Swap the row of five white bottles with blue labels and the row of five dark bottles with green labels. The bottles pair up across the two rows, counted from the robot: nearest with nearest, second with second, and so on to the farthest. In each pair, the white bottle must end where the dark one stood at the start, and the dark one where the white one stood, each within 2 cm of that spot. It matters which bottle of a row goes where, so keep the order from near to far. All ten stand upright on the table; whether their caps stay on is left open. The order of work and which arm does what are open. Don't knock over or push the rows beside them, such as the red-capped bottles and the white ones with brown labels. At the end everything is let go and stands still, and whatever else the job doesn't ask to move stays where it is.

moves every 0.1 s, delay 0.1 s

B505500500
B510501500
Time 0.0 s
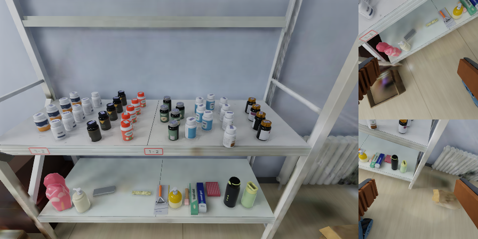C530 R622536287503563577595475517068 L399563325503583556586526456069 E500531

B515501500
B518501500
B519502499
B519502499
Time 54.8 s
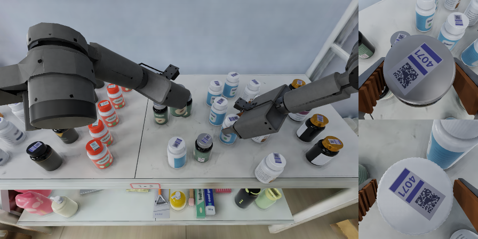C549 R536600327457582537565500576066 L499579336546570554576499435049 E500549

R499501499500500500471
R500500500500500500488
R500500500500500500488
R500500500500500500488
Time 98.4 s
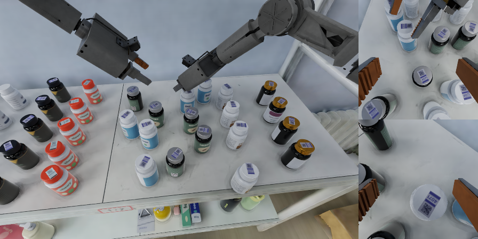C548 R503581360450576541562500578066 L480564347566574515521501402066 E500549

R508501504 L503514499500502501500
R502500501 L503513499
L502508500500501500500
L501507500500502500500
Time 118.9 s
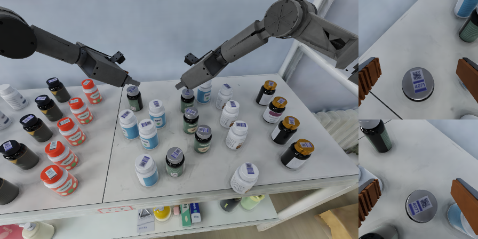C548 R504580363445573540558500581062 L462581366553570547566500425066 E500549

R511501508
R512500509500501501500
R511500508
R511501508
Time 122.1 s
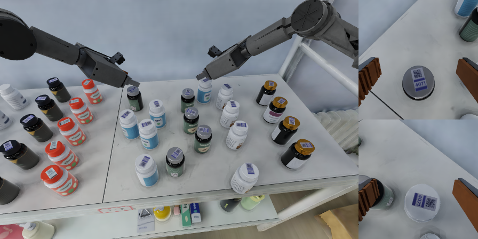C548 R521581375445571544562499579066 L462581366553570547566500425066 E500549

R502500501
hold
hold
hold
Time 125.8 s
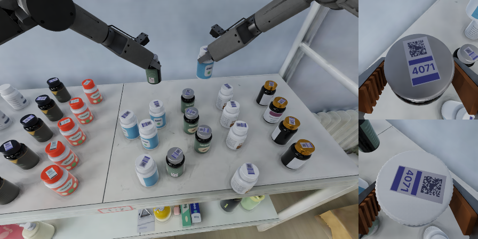C548 R519565371444571544562500578050 L481569371551570550571499429049 E500549

R499499499
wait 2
B501496495
B502492489
B503489484
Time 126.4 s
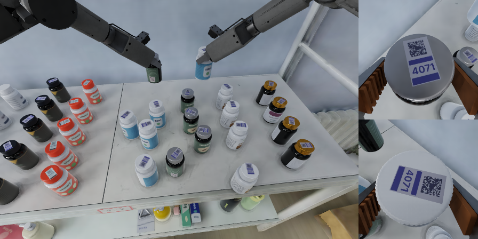C548 R518565370444571544562500579050 L481569371551570550571499429049 E500549

B503487483
B503486481
B503486481
B503486481
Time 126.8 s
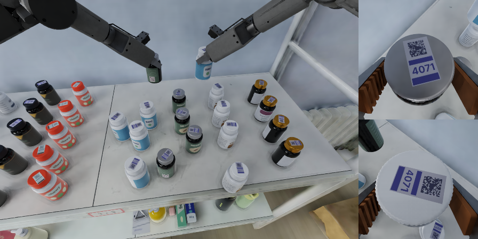C548 R519566371445571545563500578050 L482570372551570549570499428049 E500549

B503486481
B504487481
B504487481
B504487481
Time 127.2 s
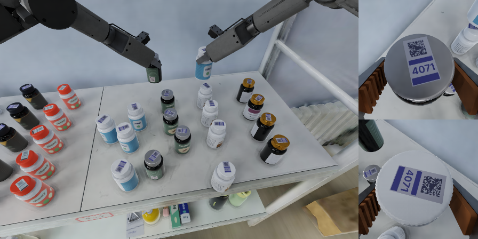C549 R519567371445571545563500577050 L482571373552570549569499428049 E500549

B503490486
B502494492
hold
hold
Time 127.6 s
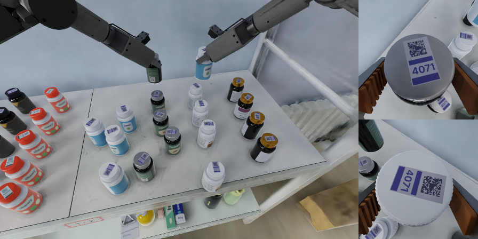C549 R518568370445571544563500578050 L481572371551570549570499429049 E500549

hold
hold
L505500502
L510500503501499500490
L512502503
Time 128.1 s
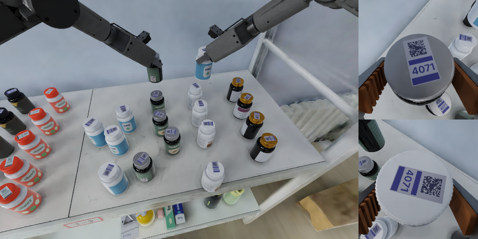C549 R518568370445571544563500578050 L482572372551570550571499429049 E500549

L512504503
L512506503
L511508503500499500490
L510509502
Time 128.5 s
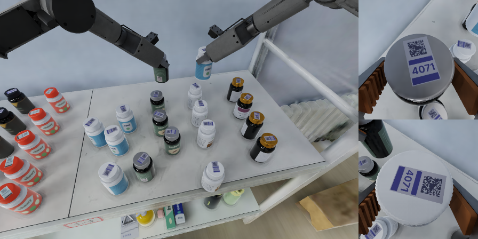C549 R518568370445571544563500578050 L487573373550570551571500430049 E500549

L509510502
L508510502
L507511502500499501490
L507511502
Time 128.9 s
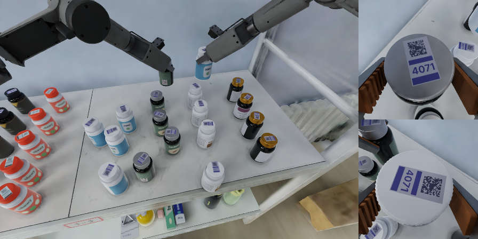C549 R518568370445571544563500578050 L490577374550570551572500430049 E500549

L507512502
L506512502
L506512501
L506512501
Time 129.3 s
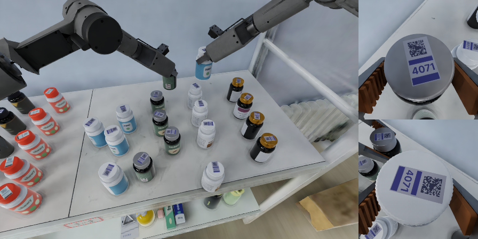C549 R518568370445571544563500578050 L493582375549570551572501431049 E500549

L505512501500499500490
L504513501
L504513501
L504513501
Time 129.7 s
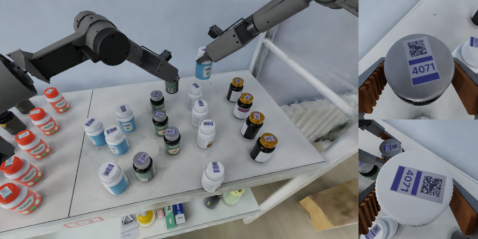C549 R518568370445571544563500578050 L495588376548570552573501431049 E500549

L504513501
L503513501
L502513501
L501513500
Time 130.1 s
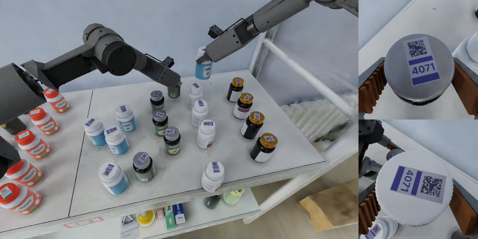C549 R518568370445571544563500578050 L496593376548570552573501431049 E500549

L501513500
L501512500
L500510500
L500506500
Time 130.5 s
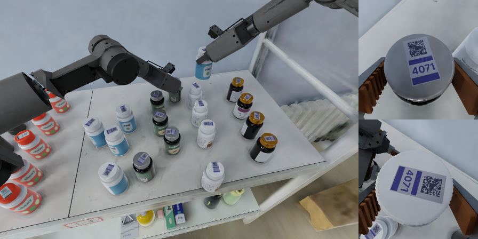C549 R518568370445571544563500578050 L497599376548570552573501431049 E500549

L500503500
L500501500500499500514
L500501500500499499514
L500500500500500500505
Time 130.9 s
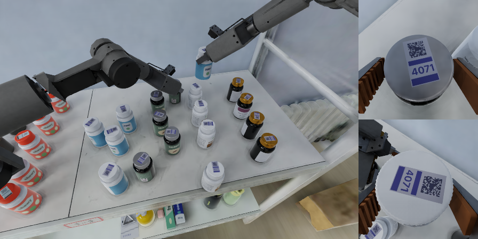C549 R518568370445571544563500578050 L497599376548570552573500432059 E500549

hold
hold
hold
L500498500
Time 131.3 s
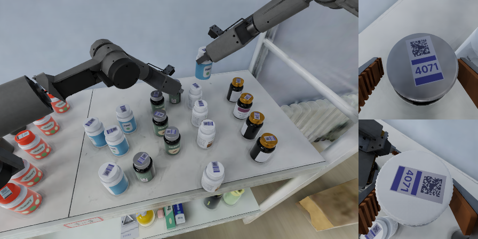C549 R518568370445571544563500578050 L497600376548570552573500432062 E500549

L500494500
L500479500
L500467500
L493463494
L485463489499501501500
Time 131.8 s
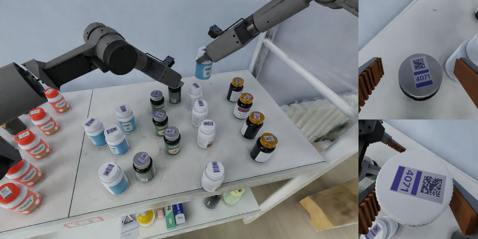C549 R518568370445571544563500578050 L497590375548570552573500432062 E500549

L474468485498501502500
L470472481498501502500
L468474480498501502500
L469474480498501502500
